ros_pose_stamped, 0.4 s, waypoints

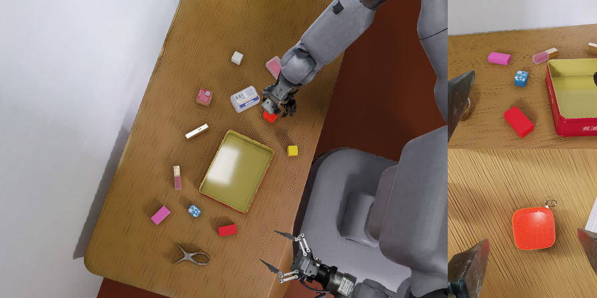R 398 -214 84, 6 18 -98, 94 -33 0, 70. L 301 209 224, 95 -16 -26, -17 -99 -2, 88. Camera 445 180 1448, 5 -16 -99, -95 -31 0
right_pose: {position: {x: 0.3980, y: -0.2136, z: 0.0842}, orientation: {x: -0.813, y: -0.574, z: -0.080, w: 0.056}}
right_gripper: {position: 0.0697}
left_pose: {position: {x: 0.3007, y: 0.2094, z: 0.2238}, orientation: {x: 0.790, y: -0.072, z: 0.607, w: 0.045}}
left_gripper: {position: 0.0882}

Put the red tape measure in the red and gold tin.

right_pose: {position: {x: 0.4003, y: -0.2176, z: 0.0267}, orientation: {x: -0.815, y: -0.571, z: -0.080, w: 0.056}}
right_gripper: {position: 0.0646}
